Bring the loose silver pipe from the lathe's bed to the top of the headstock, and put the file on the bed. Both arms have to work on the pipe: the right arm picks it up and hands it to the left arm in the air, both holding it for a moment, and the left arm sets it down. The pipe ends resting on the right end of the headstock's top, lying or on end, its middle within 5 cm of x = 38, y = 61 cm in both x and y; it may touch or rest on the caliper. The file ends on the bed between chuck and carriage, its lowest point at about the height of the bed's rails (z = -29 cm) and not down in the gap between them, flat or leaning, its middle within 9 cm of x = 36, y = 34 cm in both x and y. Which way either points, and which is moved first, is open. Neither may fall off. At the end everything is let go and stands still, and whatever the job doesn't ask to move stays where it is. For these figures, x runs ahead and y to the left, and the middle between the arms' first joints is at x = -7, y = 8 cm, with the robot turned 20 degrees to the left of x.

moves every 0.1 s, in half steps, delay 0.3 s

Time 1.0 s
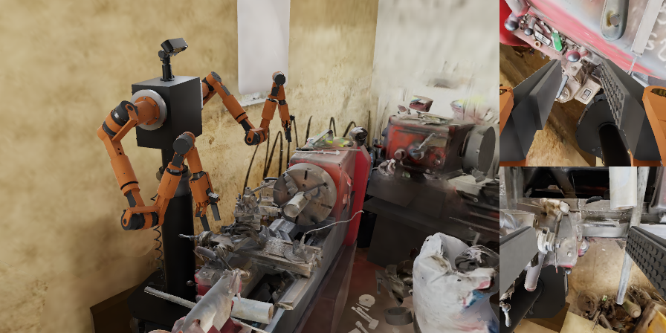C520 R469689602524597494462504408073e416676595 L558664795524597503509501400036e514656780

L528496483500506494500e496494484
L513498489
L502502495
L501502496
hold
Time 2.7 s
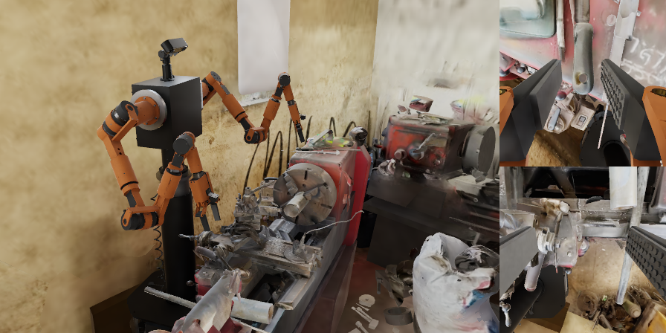C520 R469689602524597494462504408073e416676595 L569666790531595501502501400036e512656777

L500528500
L500522500e493520522
L500512500e501512519
hold
hold
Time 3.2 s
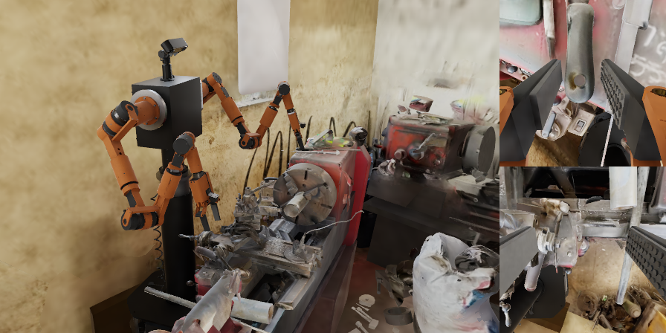C520 R469689602524597494462504408073e416676595 L569675789531595500502500400036e507662777

hold
hold
hold
L500500500500502500464
L500500500500500500464
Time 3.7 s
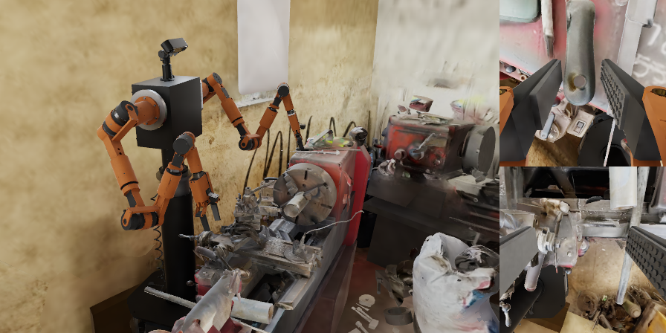C520 R469689602524597494462504408073e416676595 L569676789531595501503500400036e507664779

L500500500500500500475
L498500501500500500475
L498500501500500500475
hold
hold
hold
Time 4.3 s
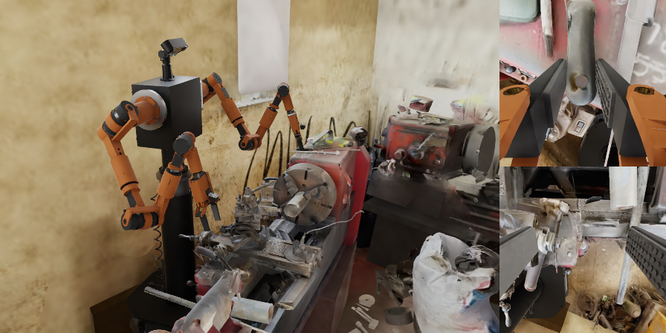C520 R469689602524597494462504408073e416676595 L569676789531595500502500400025e507664779

hold
L502488499
L504478499
L506458500
L511442500
L515438501501500497490
L517440500501500496490
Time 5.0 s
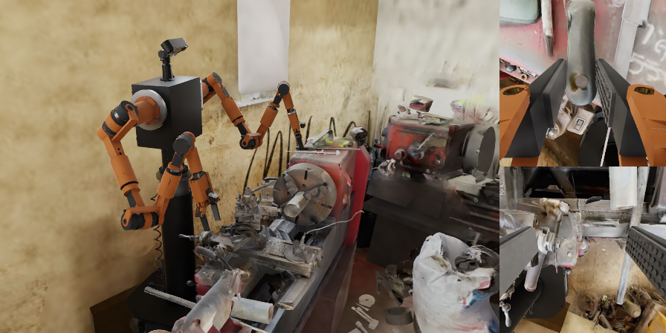C520 R469689602524597494462504408073e416676595 L569673789530595500502500400026e509661779

L513456502
L509472501
L504486501
L502496499
hold
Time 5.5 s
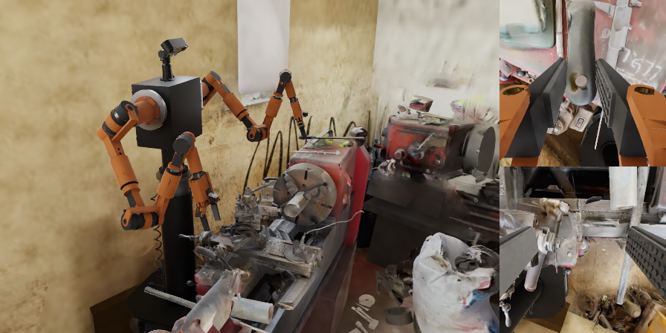C520 R469689602524597494462504408073e416676595 L572659789532595501502500400026e517651778

hold
L501498497e499502498
L502496487499500498490e499500498
L503494473495502498490e499500496
L505492460492504496490e498498494
L503488445492504496490e497498492
L499486434490506497490e498496490
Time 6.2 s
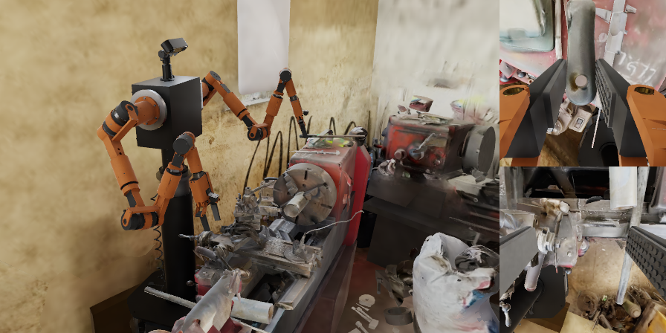C520 R469689602524597494462504408073e416676595 L572658786533595499501499400026e518650778

L494486426489508498490e498496490
L488484415487510498490e498494488
L481482407485512501490e499492485
L472482400486512503490e499492485
L460482397486514503490e496492484
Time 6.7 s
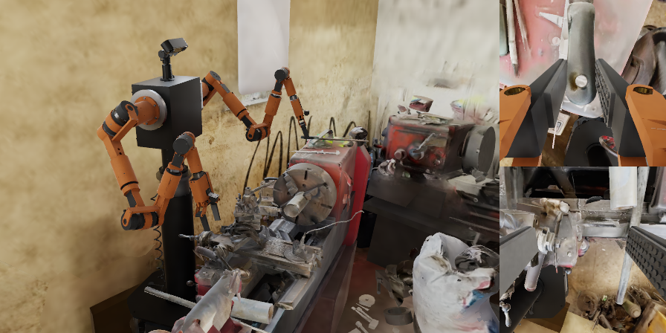C520 R469689602524597494462504408073e416676595 L572654768535593487496488401025e517649775

L449482397487514505490e496492482
L439484397488514509490e498490482
L426486402490516512490e498490482
L415490408492516514490e495490481
L405492416495516515490e495490481
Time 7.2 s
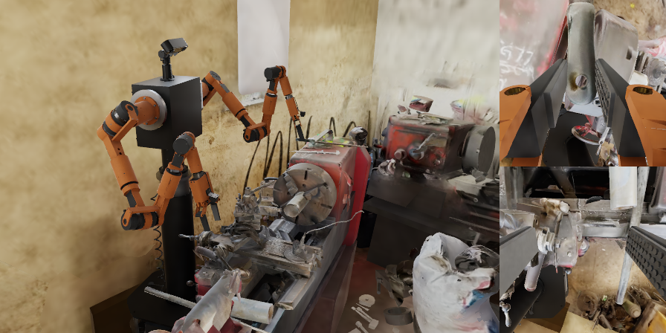C520 R469689602524597494462504408073e416676595 L560650740528592472487474404025e516647771

L396494425497516516490e495490481
L392498437501516515490e495490481
L388502451504516516490e493490481
L385506465508516516490e492490479
L387508477511514517490e492488479
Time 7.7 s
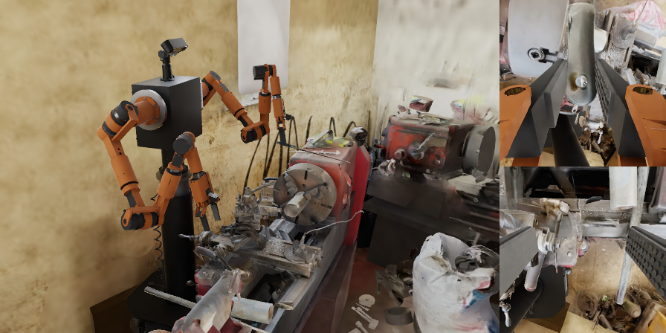C520 R469689602524597494462504408073e416676595 L534648718510593465480468408025e515644766

L390508489514514516490e493488481
L394510503516512513490e493488481
L402512512517510511490e491492482
L411512520518510508490e492490484
L420510527519510506490e494490483
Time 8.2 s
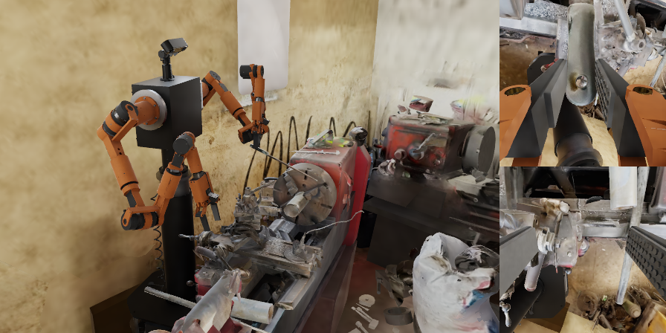C520 R469689602524597494462504408073e416676595 L503650712492597475474474407025e513641760

L429510532519508506490e493490486
L440510535518506504490e493492488
L450508533518506502490e493492488
L459506532515506501490e494492489
L468504529513504500490e495494491
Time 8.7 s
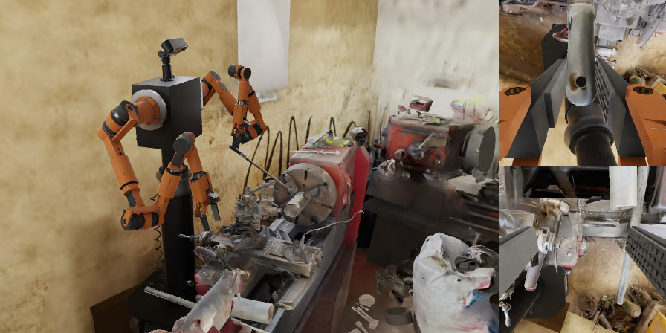C520 R469689602524597494462504408073e416676595 L483653720484599493470489405025e512639756

L477504523511502500490e497496492
L485502516508502499490e498496494
L493500509e499496496
L497500503e499500498
hold
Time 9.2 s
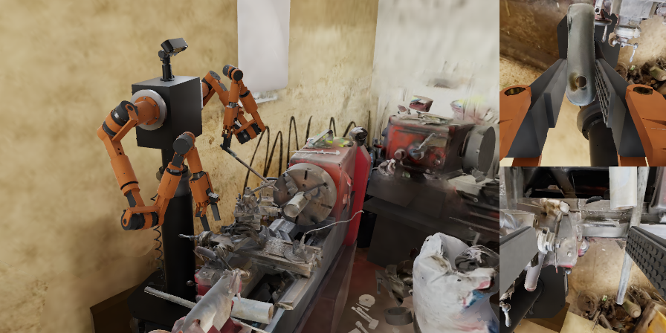C520 R469689602524597494462504408073e416676595 L474654726484599505467500406025e510638754

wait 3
L503516501
L504532501
L505558502e528524547
L508580504502502499490e537532565
L515604505
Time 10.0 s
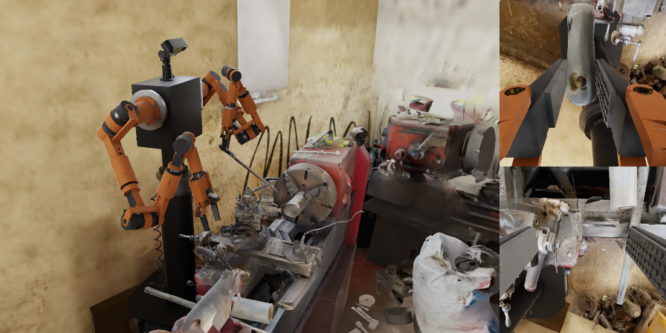C520 R469689602524597494462504408073e416676595 L474656727484599505466500406025e510640756

L515620507500502500490
L525624504499502496490
L536622500497502492490
L555612493494504483490
L571602485491502476490e433588537
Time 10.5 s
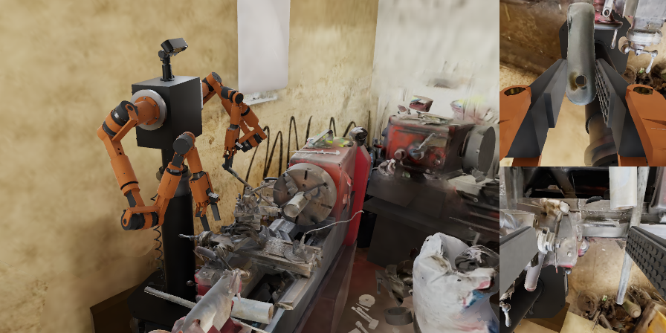C520 R469689602524597494462504408073e416676595 L477682727485599506463500407025e512654771

L577596478490502472490e414592534
L579594477489500470490
L578594476487500471490
L578592474487500471490e438556552
L565590480489500476490
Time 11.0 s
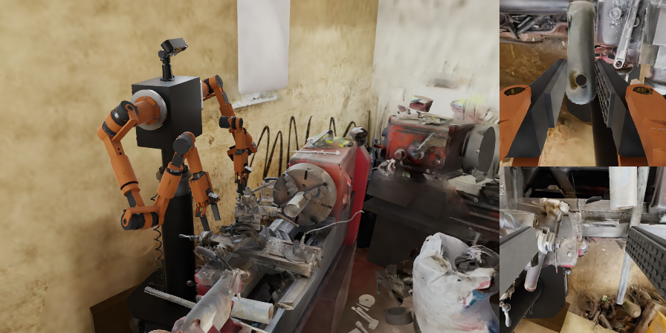C520 R469689602524597494462504408073e416676595 L495711723506600498459501409025e500674785

L555588486491502482490
L537584497496502489490e463528539
L523580504e457526528
L510572505
L508560505500502500490
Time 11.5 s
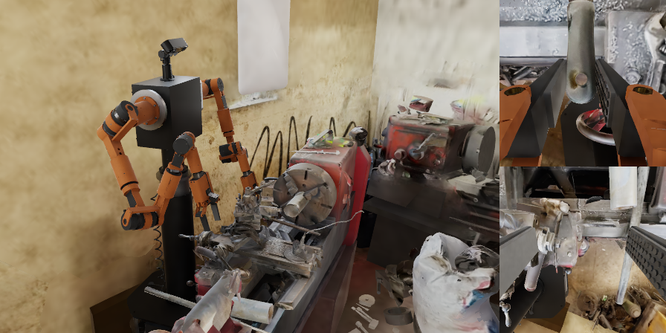C520 R469689602524597494462504408073e416676595 L514737718528595488458501409025e488686799

L506544504e460518506
L503532503e445520497
L496526499
L496522501
L498512501e473508497
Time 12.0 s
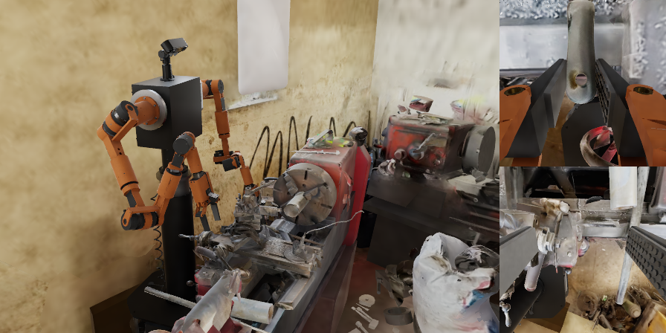C520 R469689602524597494462504408073e416676595 L517751717529595486457500410025e480690802

Le475508494
hold
hold
L499500503500500500519
L499500503500500500519
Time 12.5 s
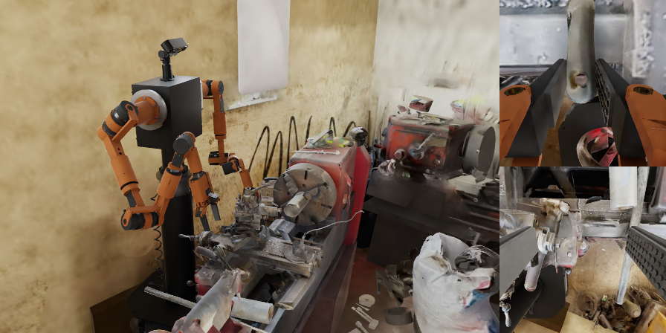C520 R469689602524597494462504408073e416676595 L516754717529595487457500410025e474692801

L500500500500500500517
L502500499500500500505
hold
hold
hold
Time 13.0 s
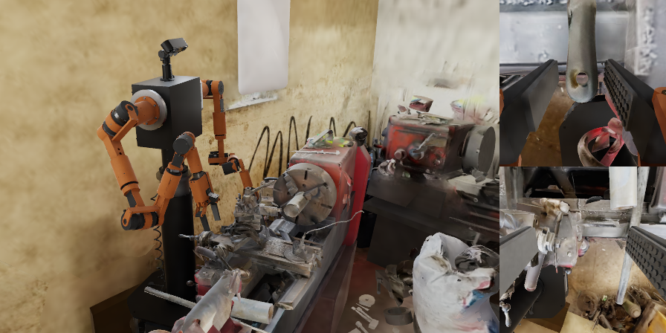C520 R469689602524597494462504408073e416676595 L516754718528595487457500410042e474692801

L498486501
L496474501
L491452503e470506481
L485434506e465506474
L481432505
L481432505
L484452504
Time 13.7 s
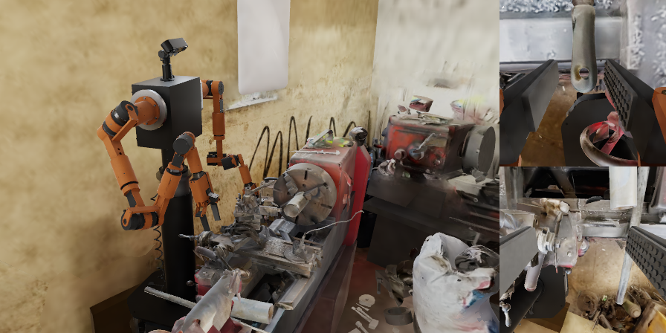C520 R469689602524597494462504408073e416676595 L514744719528595487457500410042e471693799

L492470501e480502482
L496486501e481502488
hold
hold
hold
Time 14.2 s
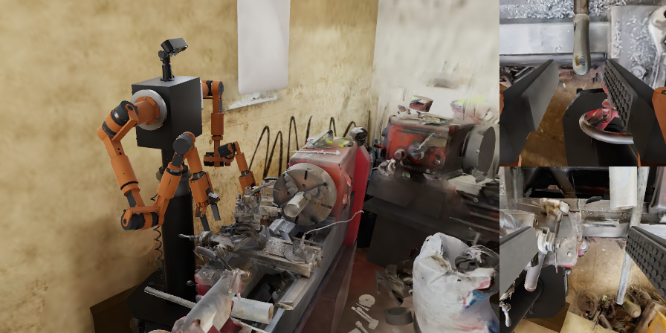C520 R469689602524597494462504408073e416676595 L511733720528595487457500410042e468693794

hold
R505512496496500499500
R511522490492498501500
R521544482484496502500
R530560476477496502500
R536578470469494503500e461512491
R542592463465492502500e460514495
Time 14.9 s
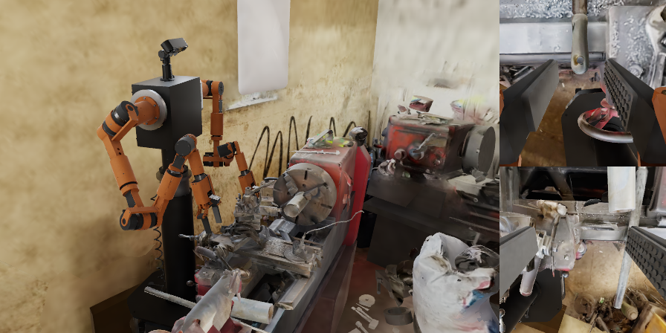C520 R472694600524596488463497407073e413678595 L510733719528595487457500410042e467693794

R542596457463492505500
R544596456461494504500
R538590448463492503500
R531586440463492503500
R521568441469494503500
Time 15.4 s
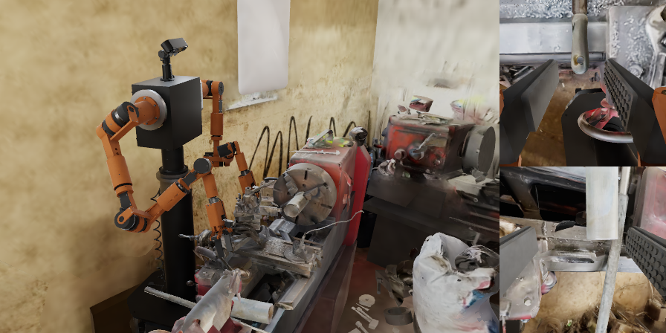C520 R484718589523588458469466411073e404681595 L510733720528595487457500410042e467693794

R510552447475494503500
R507534461484496502500
R504522477490498502500
R500510489
hold
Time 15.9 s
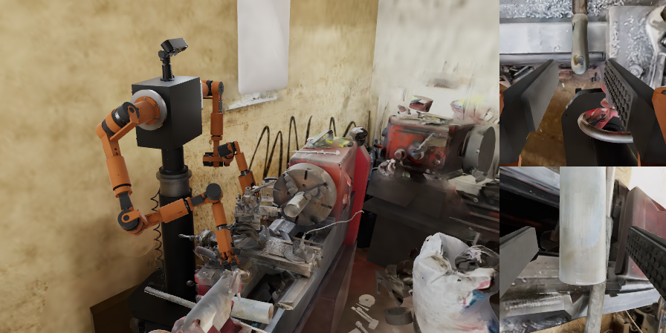C520 R489734576524576439475444421073e400684596 L510733720528595487457500410042e467693794

hold
hold
R504510492506500498500
R503522486509502497500
R505532479511502496500
R507540474513502495500
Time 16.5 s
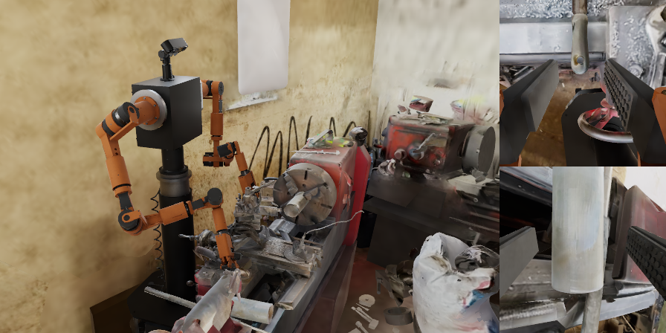C520 R490737574525575438476443421073e399684596 L510733720528595487457500410042e467693794

R507536474508502497500
R507530478
R508528480
R510526481
R507522485
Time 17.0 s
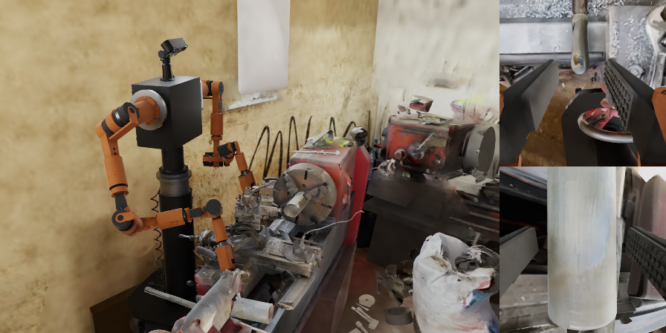C520 R492746567526578443472450418073e396683594 L510733720528595487457500410042e467693794

R505518485
R504510492
hold
hold
hold
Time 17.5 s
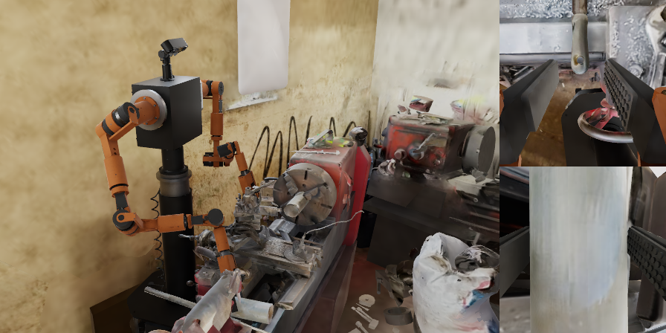C520 R493752562525578443472449418073e396683594 L510733720528595487457500410042e467693794

hold
R500500500500500500460
R500500500500500500460
R500500500500500500460
R500500500500500500460
R500500500500500500460
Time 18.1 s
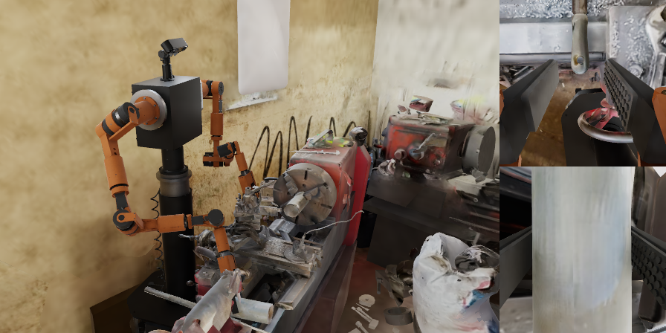C520 R493752563525579444472450418066e396683594 L510733720528595487457500410042e467693794

hold
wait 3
R501488508 L499490498500500500531
R499476515 L499482498501500502531
R500454528 L497468499501500504521
R501436538 L496458499501500504505
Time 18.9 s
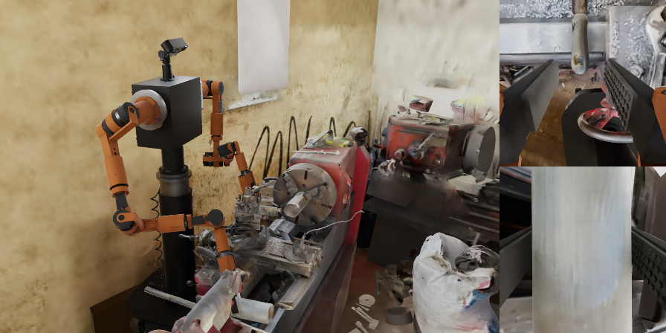C520 R492752564525579444473450418066e397683594 L510733720528595487457501410051e468692793

R504424545507500495490 L495442498502500506500
R506414551514500493490 L495430498505500507500
R513406559524502491490 L500420494503500508500
R516400560532504488490 L503412490503500509500
R516396562533504486490 L509410488503500509500e559446436
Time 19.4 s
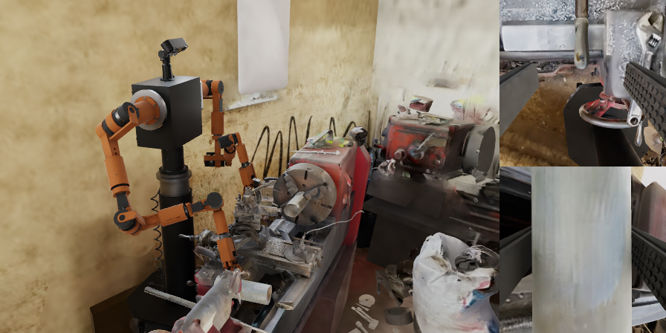C520 R492735576526582449473455415066e400682594 L509719720524597490457501410072e472688784

R516396562533502486490 L512410487503500509500e569440443
R518396561536502487490 L519410487505502509500
R520396561538502486490 L520410484503500508500
R523394562539502484490 L520412484502500506500e572428465
R523394562539502484490 L522412485502502506500e583422476
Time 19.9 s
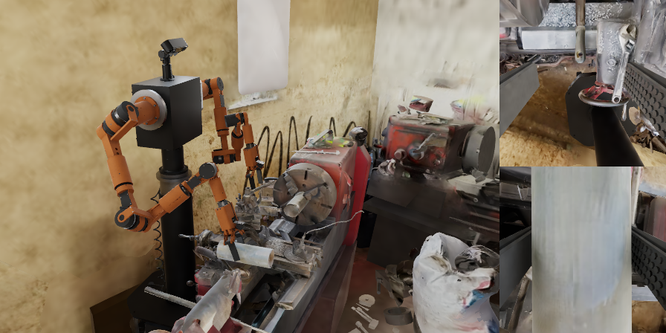C520 R496708592534591475466487407066e409678593 L512696718515599494457501410072e485674768

R523392562539502484490 L529412487498502501500
R525392561538502482490 L532414488495500498500
R527398567538502482490 L540422487485498501500e559442504
R529402573539502484490 L550426486477498502500e564450523
R535414585535500485490 L558430489469496503500
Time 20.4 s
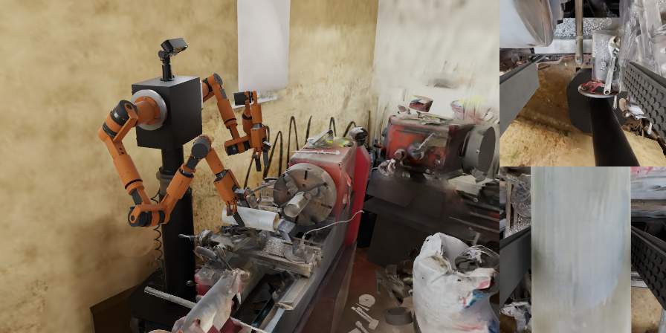C520 R501679608547588507464527411066e424673597 L518673714511599494458499409072e501657760

R541426594532500484490 L562432490465496504500
R546444602529500485490 L560440484461496504500e551484558
R550458607525500487490 L556446477457494505500e550496571
R551476611522498490490 L545460473459492504500
R551492611518498491490 L534470466457492505500
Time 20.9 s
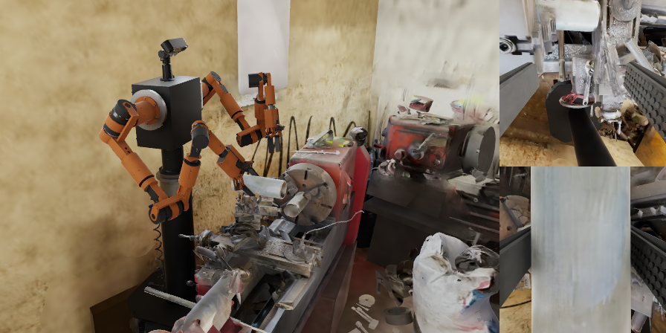C520 R511659632559574533467559426066e438670611 L533654710508593465461470413072e512649766

R551498611516500492490 L521486458458492507500e491550550
R551500611516500492490 L511496453459490509500e481560554
R551498611516498490490 L506502457462492507500
R551498609516498492490 L502504459468492505500
R543500593512500493490 L500504466474492505500e469548531
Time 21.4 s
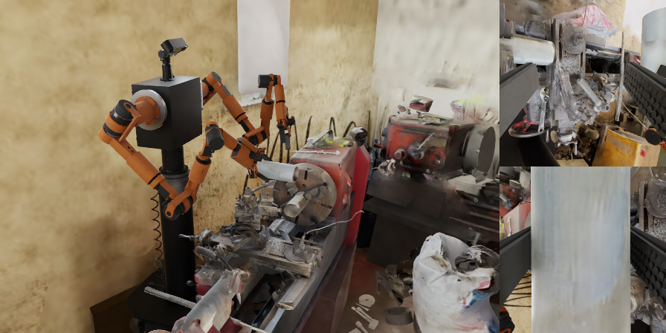C520 R525656661564562544472573438066e441674631 L541647699508572431470436430072e514656780

R535500577511500494490 L501504474478494504500e480538537
R526498552509500495490 L501504485485498501500
R517496534e496504495 L500502489491498503500
R508496516e500502483 L500500494
R501496502 Le508500516
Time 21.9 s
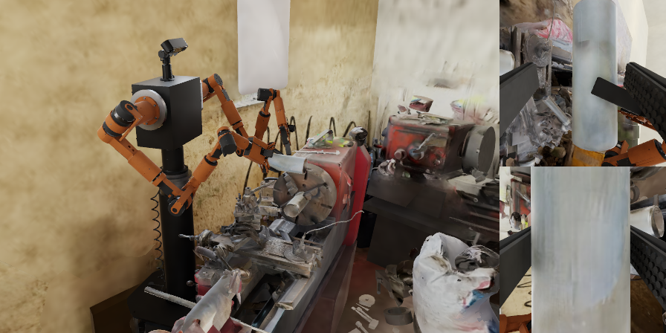C520 R536657684568553551476581447066e439677646 L542648691510554417476420445072e507669787

Le510498516
R502496499
R503494501
R501496502
R500496500
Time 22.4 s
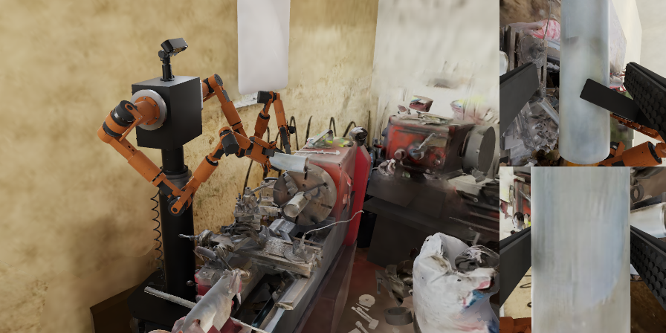C520 R536657686568553551476581447066e438677646 L542648691510553416477419447072e506670788

R501496502
R503496501
R502496499
R501496502
R501496502
R502494499
R502494499 L500508489
R501496502 L500514477
L500520464
R500496500 L501524455e507498508
R502496499 L500522460e514496516
R503496501 L503522467
R501496502 L504518469
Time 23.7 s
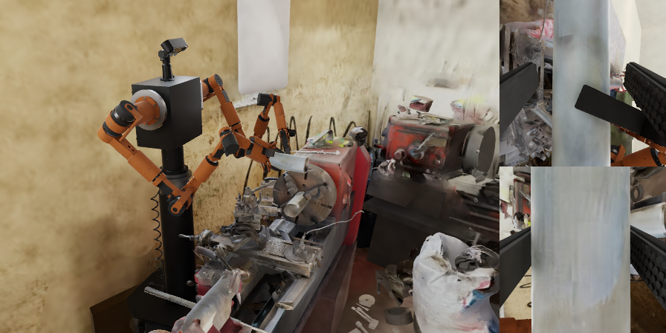C520 R536657686568553551476581447066e438677646 L542651683510552415477418447072e504671787

R500496500 L502518471
R501494502 L502516476e515492512
R503494501 L503514478e520490518
R502496499 L505508490
hold
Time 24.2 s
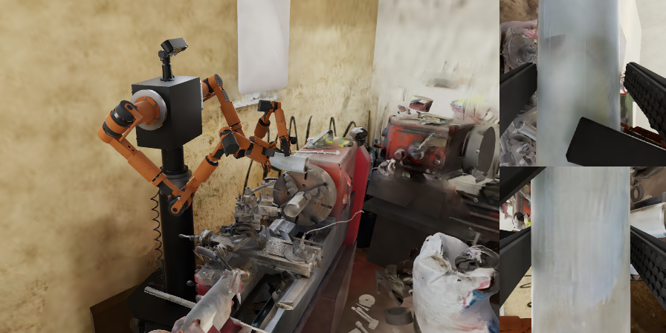C520 R536657686568553551476581447066e438677646 L542656675510552415477418447072e505671787

R501496502
R501496502
R501496502
R501496502
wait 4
L498500501500502500460
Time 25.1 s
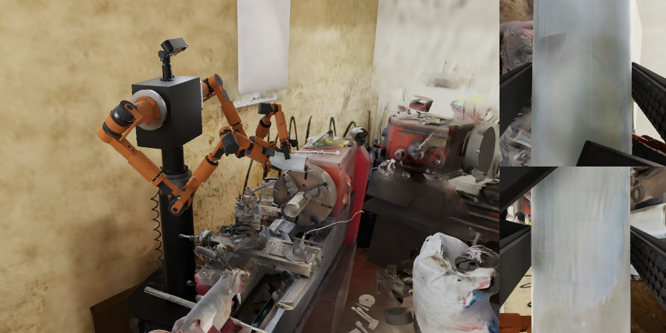C520 R537657686568553551476582447066e438677646 L543657673510552415477418447072e507670789

L500500500500502500460
L500500500500500500460
L500500500500500500460
L500500500500500500460
hold
hold
